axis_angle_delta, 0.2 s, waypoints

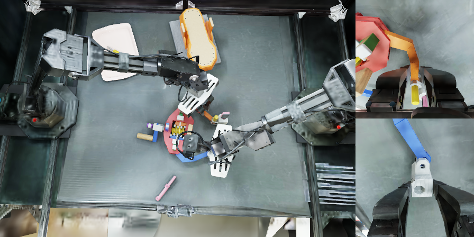R -148 -117 51, 1 -2 -100, 99 -15 1, 28. L 3 -67 46, -16 -20 -97, 78 -63 1, 14. Camera -284 22 937, 28 0 -96, 2 -100 1

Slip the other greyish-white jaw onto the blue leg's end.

right position: 0.4 0.7 0.1; rotation: 0.43 0.09 -0.90 0.3; gripper: 0.0
left position: -0.4 0.2 -0.5; rotation: 0.85 0.04 -0.52 1.0; gripper: 0.0
